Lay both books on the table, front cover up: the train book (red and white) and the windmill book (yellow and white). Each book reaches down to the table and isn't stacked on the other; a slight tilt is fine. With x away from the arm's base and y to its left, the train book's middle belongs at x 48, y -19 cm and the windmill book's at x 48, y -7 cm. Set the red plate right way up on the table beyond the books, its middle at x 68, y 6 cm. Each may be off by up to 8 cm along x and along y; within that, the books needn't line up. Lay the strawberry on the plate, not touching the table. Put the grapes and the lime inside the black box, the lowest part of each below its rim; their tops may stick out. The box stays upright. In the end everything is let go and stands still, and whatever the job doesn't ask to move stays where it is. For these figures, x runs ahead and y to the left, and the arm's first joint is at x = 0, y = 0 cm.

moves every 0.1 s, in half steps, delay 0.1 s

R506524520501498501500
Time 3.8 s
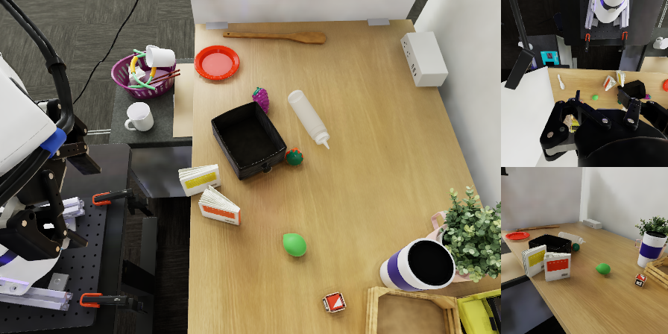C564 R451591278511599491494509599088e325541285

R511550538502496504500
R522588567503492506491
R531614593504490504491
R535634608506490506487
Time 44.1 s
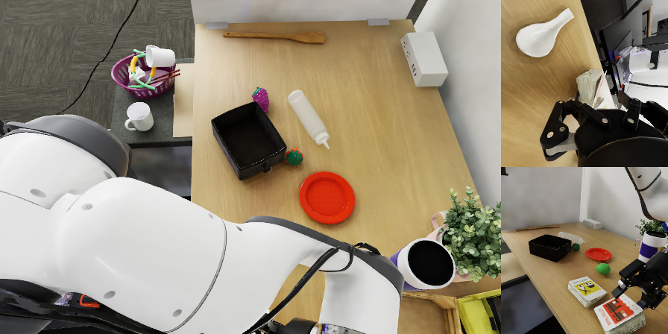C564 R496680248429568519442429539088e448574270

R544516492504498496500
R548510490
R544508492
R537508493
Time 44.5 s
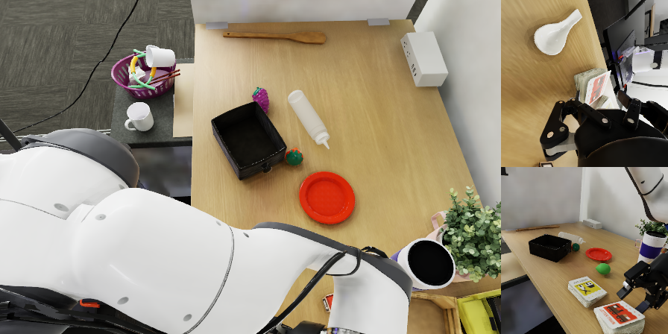C564 R501681246430569518441430539088e450579269

R527508498
R518508501
R513506504
R510506504
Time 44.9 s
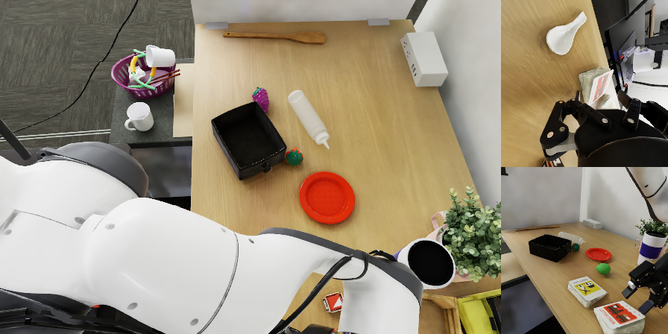C564 R504681245430569518441430539088e451583268

R507504504
R504504504
R503502503
R502502504
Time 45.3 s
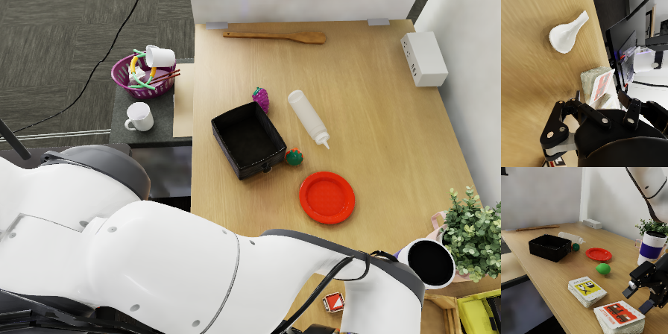C564 R504682245430569519440430538088e451585268

R502500504
R502500504
R502500504
R502500504
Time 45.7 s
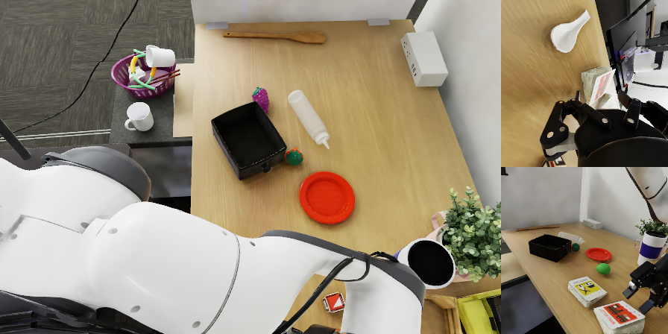C564 R505682245430569519440429537088e451585267

hold
hold
hold
hold
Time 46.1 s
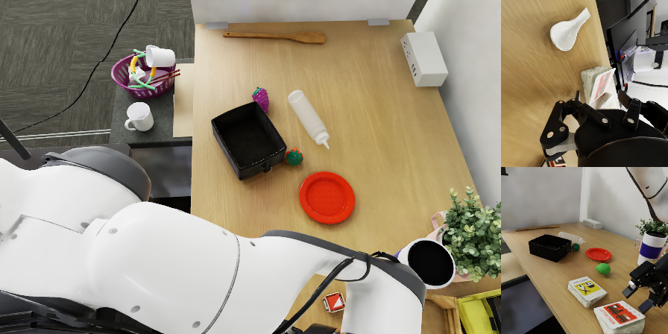C564 R505682246431569520440429537088e451585267

hold
R504478501501498499500
R510458504501496496500
R520440522507488484500
R527430542512478473500
R532436574517464456500
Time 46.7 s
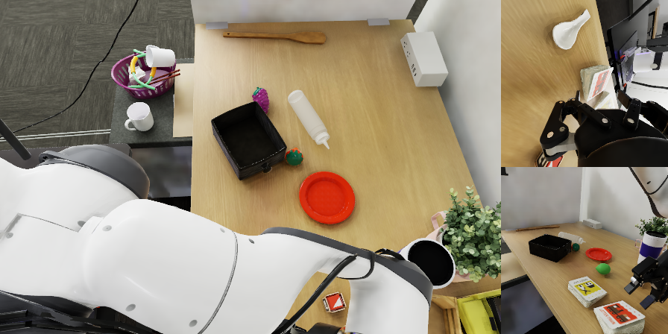C564 R507678247433571519436431533088e450582268

R530450597521452443500
R520464615521440437495
R508470623518432434495
R496476623511428436493
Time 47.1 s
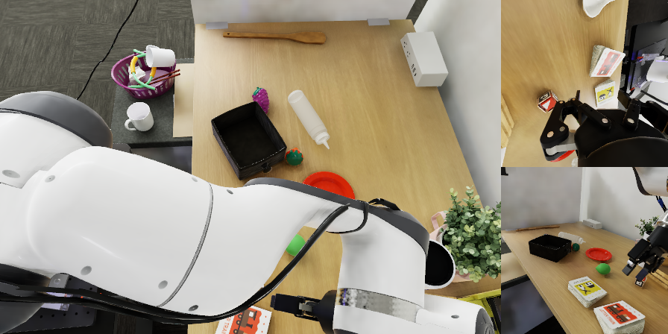C564 R519672260452586516414450509085e445566273

R490478618507424435500
R487482609498422438500
R487484601493422438500
R484494581489434448500
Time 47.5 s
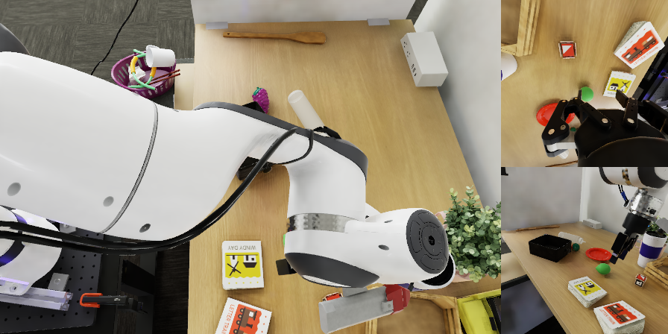C564 R526671279478597509405481474080e434550280

R482504563488444458500
R478510535488460472500
R478512515490474482500
R479506502493484487500
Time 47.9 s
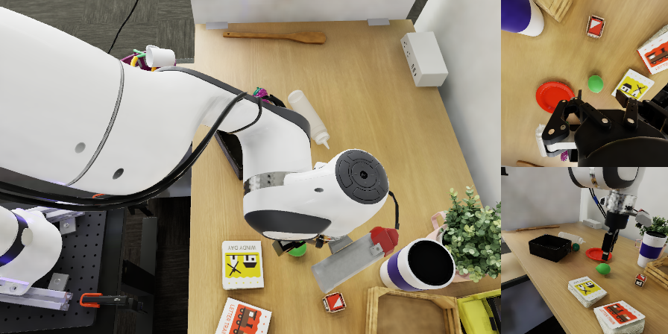C564 R526672289495600503412497452080e428544284

R483498498494488492500
R483492498496490493500
R486490498494492494500
R486490498494492494500
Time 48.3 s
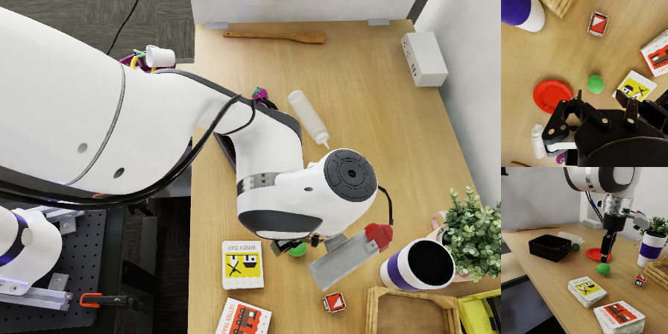C564 R526674290497600502414499450080e428543285

R486490498494492494500
R484492499496494496500
R484496502
R487498502
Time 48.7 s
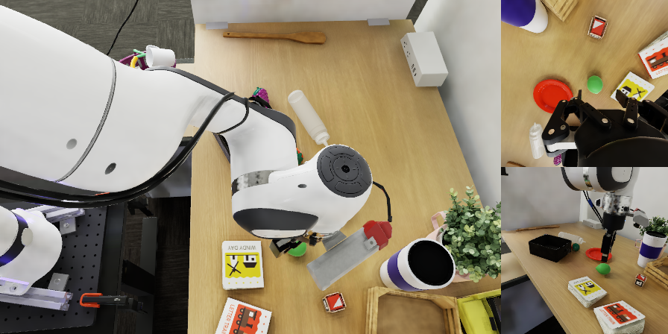C564 R525672289499600501415500448080e426542285

R494502503
hold
R504502501
R504502501
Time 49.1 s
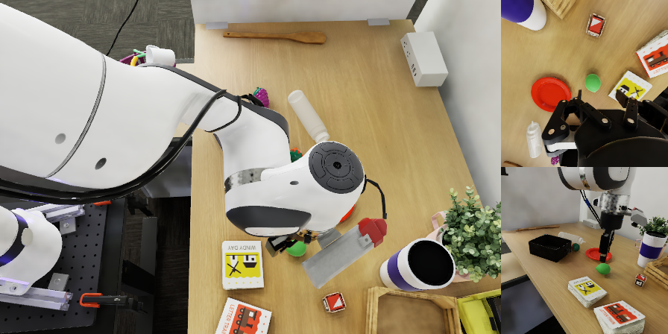C564 R524672289499600500415500447080e425541285

R504502498
R504502498
R504502498
R504502498
R504502498
R504502498
R506502500
R510514498500510500500
R514524497500520500500
R517542497500524500500
R517556497500524500500
R514562500500518500500
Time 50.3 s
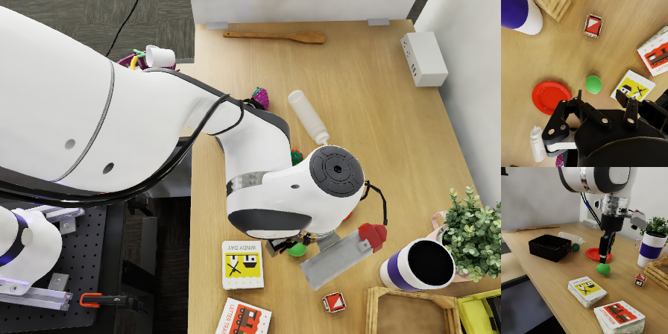C564 R524675289500600500412500453080e427542285

R511564503500512500500
R511556503500508500500
R510548501
R510536501
